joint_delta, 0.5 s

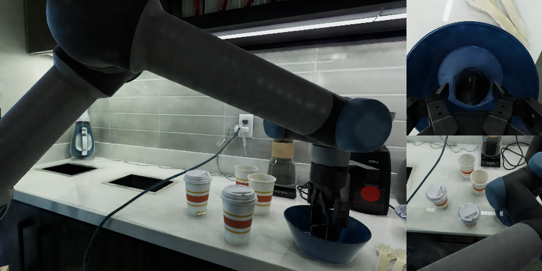R joints -203 -48 68 -109 -90 13, 745 -169 53, -1 0 -100, -59 -81 0, 64. Camera 253 -410 308, 53 84 -10, 85 -53 3

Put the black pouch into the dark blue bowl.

R500405477615500500501
